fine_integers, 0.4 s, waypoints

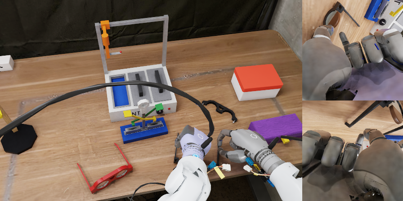R 413 -217 62, 29 39 -88, -91 40 -12, 3, tips -55 -155 224, -54 -164 225, -30 -142 132, -9 -144 128, 10 -152 121. L 395 -114 74, 18 23 -96, 93 -35 9, 17, tips -53 159 213, -52 184 214, -25 158 120, -4 160 116, 15 165 107. Camera 37 98 885, 59 -13 -79, -22 -98 0
41322,-21702,6195,-14806,22068,2244,321,-5535,-15474,22444,-5377,-16441,22547,-3010,-14199,13197,-935,-14450,12834,981,-15163,12059,39451,-11366,7388,-24725,-17443,-4271,1674,-5285,15884,21319,-5155,18394,21432,-2450,15764,11976,-359,15963,11605,1541,16544,10741

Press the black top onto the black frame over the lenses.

49119,-27953,7679,-12167,24585,1653,1386,-5758,-15095,22650,-5437,-16599,22624,-3010,-14200,13197,-935,-14449,12835,981,-15163,12059,44828,-12070,15833,-23056,-18263,1331,2672,-5431,15614,21422,-5281,18723,21540,-2452,15767,11972,-360,15965,11602,1540,16546,10738
